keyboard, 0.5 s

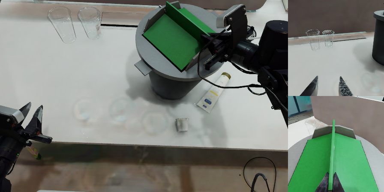R 176 450 397, -60 33 73, 77 -1 64, 5. L -284 551 229, 23 17 96, 97 1 -24, 32. Camera 793, 2 90 44, 100 -2 0

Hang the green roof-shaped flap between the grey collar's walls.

R> x5
